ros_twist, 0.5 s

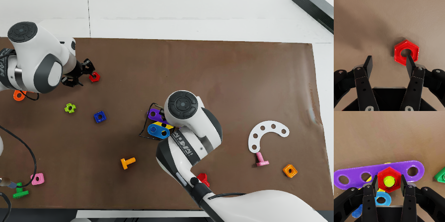R 531 -39 53, 1 -2 -100, -40 -91 1, 44. L 715 365 40, 0 0 -100, 68 -74 0, 59. Camera 459 14 760, 15 -2 -99, 0 -100 2

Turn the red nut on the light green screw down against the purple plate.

right_twist: {linear: {x: 0.000, y: 0.000, z: -0.001}, angular: {x: -0.01, y: -0.02, z: -2.06}}
right_gripper: {position: 0.004}
left_twist: {linear: {x: 0.000, y: 0.000, z: 0.000}, angular: {x: 0.00, y: 0.00, z: 0.00}}
left_gripper: {position: 0.059}
